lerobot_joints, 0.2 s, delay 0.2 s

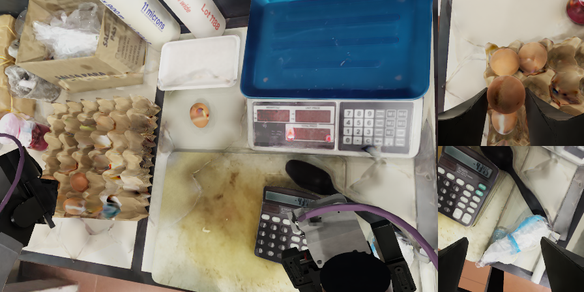R joints 10 59 55 -47 -8 -10, 253 -170 188, 60 24 -76, 37 -93 0, 81. L joints 21 92 63 -31 -51 -53, 294 463 147, 3 84 -54, 100 -2 1, 40. Camera 290 -200 744, 19 38 -90, 8 -92 -37
{"right_j1.pos": 9.7, "right_j2.pos": 58.8, "right_j3.pos": 54.8, "right_j4.pos": -46.5, "right_j5.pos": -8.0, "right_j6.pos": -9.6, "right_grip.pos": 93, "left_j1.pos": 20.7, "left_j2.pos": 91.7, "left_j3.pos": 63.4, "left_j4.pos": -31.1, "left_j5.pos": -51.4, "left_j6.pos": -53.4, "left_grip.pos": 46}

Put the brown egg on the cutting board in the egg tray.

{"right_j1.pos": 9.7, "right_j2.pos": 58.8, "right_j3.pos": 54.8, "right_j4.pos": -46.5, "right_j5.pos": -8.0, "right_j6.pos": -9.6, "right_grip.pos": 93, "left_j1.pos": 21.1, "left_j2.pos": 93.1, "left_j3.pos": 61.7, "left_j4.pos": -28.5, "left_j5.pos": -54.5, "left_j6.pos": -54.7, "left_grip.pos": 33}
